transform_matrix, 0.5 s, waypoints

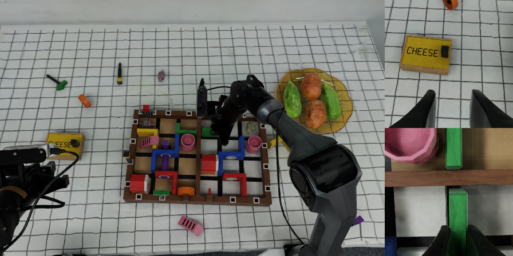R 357 -94 72, 2 26 -97, 100 -8 0, 12. L 206 300 234, 67 2 -74, 3 -100 1, 24. Camera 0 -2 866, 42 -3 -91, -4 -100 2
right matrix: 0.073 0.997 0.022 0.357 0.963 -0.077 0.257 -0.094 0.258 0.002 -0.966 0.072; gripper: 0.012
left matrix: 0.741 0.032 0.671 0.206 0.027 -0.999 0.017 0.300 0.671 0.005 -0.741 0.234; gripper: 0.024

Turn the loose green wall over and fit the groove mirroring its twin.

right matrix: 0.067 0.998 0.018 0.356 0.964 -0.070 0.257 -0.092 0.257 0.000 -0.966 0.069; gripper: 0.000
left matrix: 0.742 0.031 0.670 0.206 0.026 -1.000 0.017 0.300 0.670 0.005 -0.742 0.234
